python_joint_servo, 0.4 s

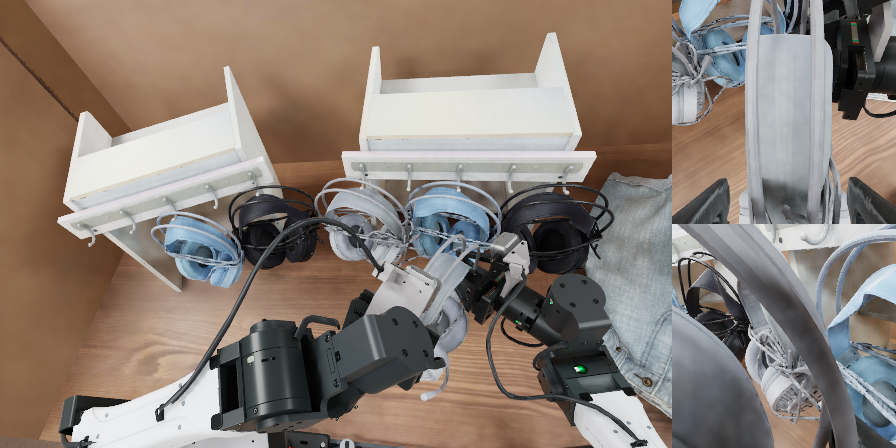R joints 12 55 27 21 -38 8, 291 -81 273, 64 76 -9, 73 -64 -22, 38. L joints -72 70 88 -66 -26 -30, 167 -12 355, 61 -42 -67, -53 -84 4, 57. Camera -9 -15 859, 53 20 -82, 11 -98 -17
right.servo_j([0.218, 0.965, 0.473, 0.368, -0.661, 0.141])
right.gripper.move(0.038)
left.servo_j([-1.260, 1.230, 1.534, -1.148, -0.461, -0.522])
left.gripper.move(0.057)

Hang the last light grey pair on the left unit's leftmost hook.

right.servo_j([0.225, 1.002, 0.512, 0.335, -0.778, 0.076])
right.gripper.move(0.000)
left.servo_j([-1.287, 1.074, 1.530, -1.124, -0.395, -0.617])
left.gripper.move(0.058)
